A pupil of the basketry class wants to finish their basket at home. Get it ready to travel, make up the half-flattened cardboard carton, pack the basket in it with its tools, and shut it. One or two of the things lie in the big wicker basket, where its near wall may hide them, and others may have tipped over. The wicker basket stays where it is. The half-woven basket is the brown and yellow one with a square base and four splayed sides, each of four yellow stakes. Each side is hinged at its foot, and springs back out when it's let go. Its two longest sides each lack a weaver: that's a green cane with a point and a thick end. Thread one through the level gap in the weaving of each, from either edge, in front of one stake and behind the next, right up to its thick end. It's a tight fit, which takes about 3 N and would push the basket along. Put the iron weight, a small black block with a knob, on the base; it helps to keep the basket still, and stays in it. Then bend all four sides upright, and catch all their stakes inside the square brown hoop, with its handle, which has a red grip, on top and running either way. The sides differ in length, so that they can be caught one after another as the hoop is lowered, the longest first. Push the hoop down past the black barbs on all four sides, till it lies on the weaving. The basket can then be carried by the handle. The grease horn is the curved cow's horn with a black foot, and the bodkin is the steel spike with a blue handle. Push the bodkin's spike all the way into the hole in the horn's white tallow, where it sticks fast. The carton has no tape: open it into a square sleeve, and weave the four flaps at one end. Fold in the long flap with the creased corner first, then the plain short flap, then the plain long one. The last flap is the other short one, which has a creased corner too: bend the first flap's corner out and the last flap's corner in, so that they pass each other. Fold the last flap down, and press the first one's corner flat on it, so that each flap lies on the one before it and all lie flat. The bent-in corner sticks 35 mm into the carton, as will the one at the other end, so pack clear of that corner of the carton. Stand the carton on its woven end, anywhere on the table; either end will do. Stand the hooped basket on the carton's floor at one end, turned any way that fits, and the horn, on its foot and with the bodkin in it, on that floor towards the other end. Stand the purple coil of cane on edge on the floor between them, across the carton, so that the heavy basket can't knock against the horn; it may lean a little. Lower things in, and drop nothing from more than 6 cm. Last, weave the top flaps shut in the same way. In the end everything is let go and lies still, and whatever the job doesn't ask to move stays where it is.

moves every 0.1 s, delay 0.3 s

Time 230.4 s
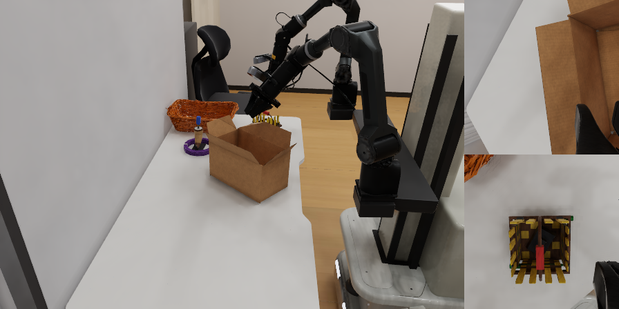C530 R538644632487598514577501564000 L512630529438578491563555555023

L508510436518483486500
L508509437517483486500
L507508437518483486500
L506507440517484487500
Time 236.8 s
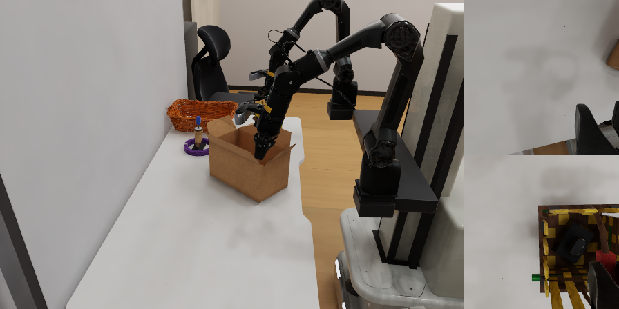C530 R533653615487598513570500572009 L516633475475596510532499595023

R487434443500470506492
R488437439500467506492
R488438437500465507492
R488441436499464507492
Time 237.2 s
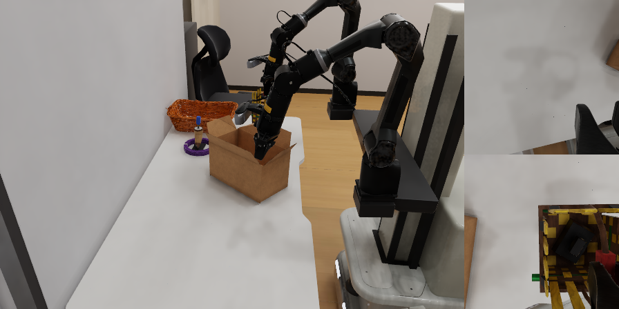C530 R530634598481598508546502589009 L516633475475596510532499595023

R489443437499464508492
R490456440499467507492
R491468443499470506492
R492479445499474505492
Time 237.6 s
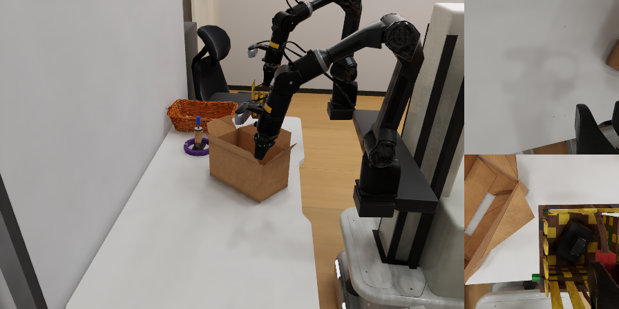C530 R527618577475597499508503600009 L516633475475596510532499595023

R493483447499476506492
R492484447498476506492
R492483447498476506492
R492482447497476507492
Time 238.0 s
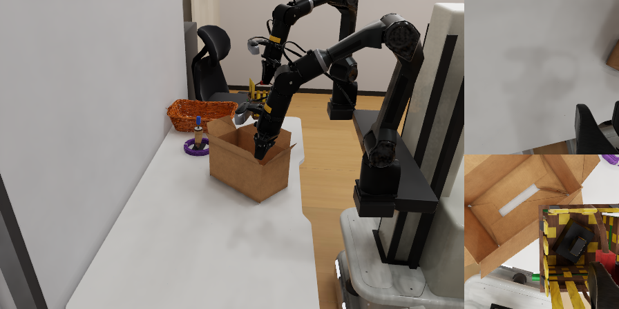C530 R525613560475596491476502597009 L516633475475596510532499595023

R493482446497477507492
R493482446497477507492
R493481446497477506492
R494481453496480506492
